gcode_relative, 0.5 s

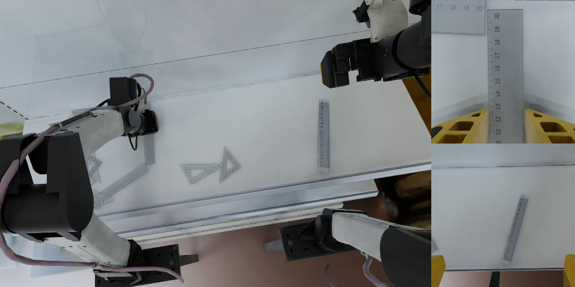R 271 -283 309, 47 -2 -88, -1 -100 1, 94. L 391 192 14, 41 -3 -91, 1 -100 3, 26. Camera 0 -2 711, 39 -1 -92, -15 -99 -6

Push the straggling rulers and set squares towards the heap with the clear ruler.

T2 G91 G1 X0.7 Y46.5 Z2.7 A-0.3 B0.0 C0.1 S21.4
